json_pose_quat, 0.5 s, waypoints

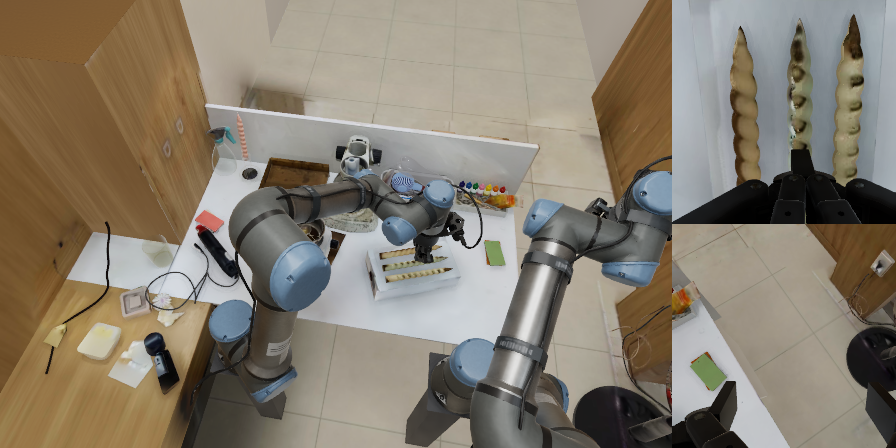R 286 -561 416, 40 -26 -88, -55 -84 0, 88. L 324 -157 110, 0 1 -100, -94 -35 0, 0. Camera -382 -25 1265, 56 9 -82, 17 -99 0
{"right": {"position": [0.286, -0.561, 0.416], "rotation": [0.069, 0.929, -0.278, 0.234], "gripper": 0.088}, "left": {"position": [0.324, -0.157, 0.110], "rotation": [0.002, -0.821, 0.571, 0.004], "gripper": 0.000}}

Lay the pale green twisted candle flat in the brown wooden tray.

{"left": {"position": [0.323, -0.156, 0.103], "rotation": [0.002, -0.824, 0.567, 0.004], "gripper": 0.030}}
